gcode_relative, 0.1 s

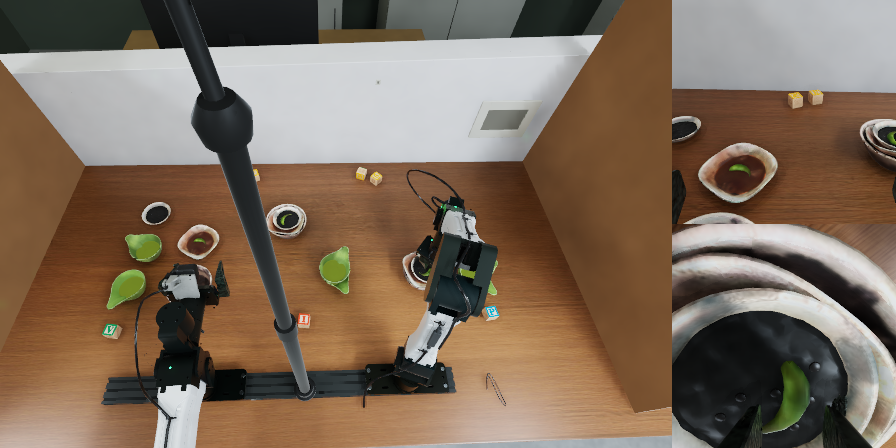R 288 -354 66, -1 1 -100, -63 -77 0, 23. L 242 255 191, 100 3 -8, 3 -100 2, 101. Camera -175 -49 995, 55 -4 -83, -4 -100 2

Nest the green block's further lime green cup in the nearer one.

T1 G91 G1 X0.8 Y-0.2 Z2.5 A-0.2 B-0.3 C0.0 S23.8
T2 G91 G1 X0.0 Y0.0 Z0.0 A0.0 B0.0 C0.0 S97.3
